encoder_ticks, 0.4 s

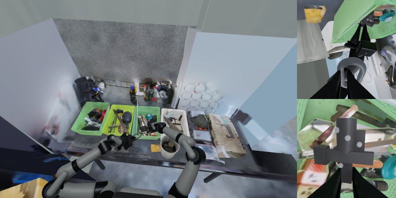R joints 48 167 78 -101 54 14 -41, 545 -21 73, 31 28 -91, 83 38 40, 15. L joints 46 105 95 -147 -77 -36 11, 371 79 202, 54 -65 -54, 83 50 23, 9. Camera -46 -30 1044, 70 4 -71, 7 -100 2
2592,3947,2933,900,2668,2203,1577,15,2569,3239,3127,373,1177,1639,2178,9

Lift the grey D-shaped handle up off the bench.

2596,3953,2931,905,2664,2205,1583,0,2569,3239,3127,373,1176,1640,2179,0
